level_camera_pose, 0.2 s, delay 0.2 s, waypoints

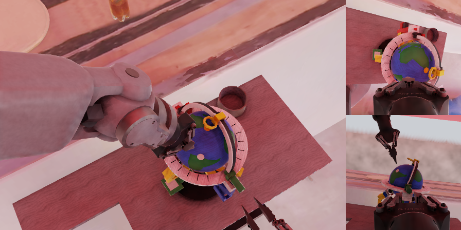R 162 760 179, -52 0 85, 85 -13 51, 27. L 37 687 283, 37 91 18, 71 -40 59, 0. Camera 882, 0 89 46, 100 0 0
R540690295448500585585487551027 L509672321537591518571460559000

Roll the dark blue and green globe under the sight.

R540690295448500586585487551028 L508675320535592518568462563000
